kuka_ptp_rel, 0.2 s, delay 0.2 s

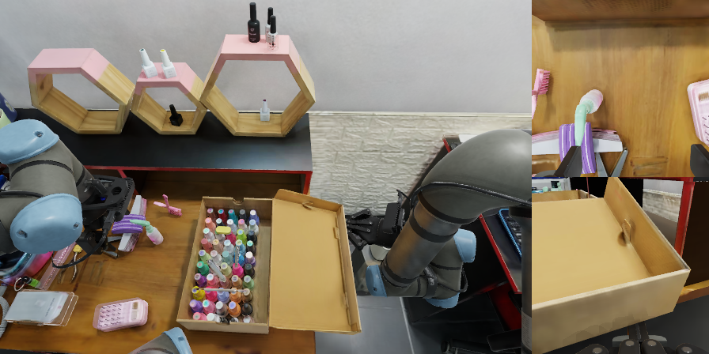R joints -88 -144 -134 53 149 -41, 456 -193 43, 35 87 -34, 93 -37 0, 0. L joints -59 -71 -132 -68 89 122, 346 354 192, 0 -4 -100, -100 1 0, 88. Camera 69 -7 797, 59 3 -81, 4 -100 -1

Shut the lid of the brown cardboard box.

R: PTP_REL {A1 0.74, A2 8.81, A3 -1.50, A4 -6.37, A5 -0.51, A6 1.07}
R: GRIP(0.1)
L: PTP_REL {A1 0.11, A2 -0.19, A3 0.15, A4 0.01, A5 0.00, A6 0.09}
L: GRIP(87.3)
